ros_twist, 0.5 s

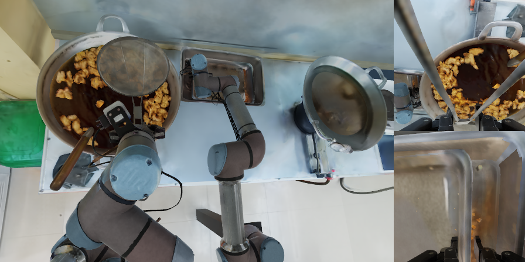R 896 -134 30, 20 -29 -94, 6 96 -28, 25. L 459 212 564, 48 2 -88, -8 100 -2, 29. Camera 303 194 1183, 22 -23 -95, -5 -97 23

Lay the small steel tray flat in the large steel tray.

right_twist: {linear: {x: -0.007, y: 0.009, z: 0.159}, angular: {x: 0.00, y: 0.01, z: 0.00}}
right_gripper: {position: 0.065}
left_twist: {linear: {x: 0.000, y: 0.000, z: 0.000}, angular: {x: 0.00, y: 0.00, z: 0.00}}
left_gripper: {position: 0.000}
